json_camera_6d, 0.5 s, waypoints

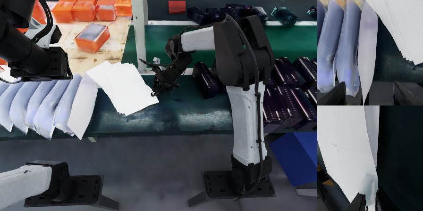R -16 -49 666, -62 67 41, 66 15 74, 12. L -264 -79 435, -5 17 98, 100 -6 6, 49. Camera 549, 2 -57 -82
{"right": {"position": [-0.016, -0.049, 0.666], "rotation": [-0.436, -0.722, 0.538, 0.656, 0.154, 0.739], "gripper": 0.012}, "left": {"position": [-0.264, -0.079, 0.435], "rotation": [-0.065, -0.983, 0.170, 0.997, -0.056, 0.059], "gripper": 0.049}}

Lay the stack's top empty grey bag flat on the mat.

{"right": {"position": [-0.014, -0.058, 0.650], "rotation": [-0.429, -0.739, 0.519, 0.632, 0.165, 0.758], "gripper": 0.000}, "left": {"position": [-0.264, -0.077, 0.434], "rotation": [-0.068, -0.983, 0.173, 0.996, -0.057, 0.067], "gripper": 0.050}}
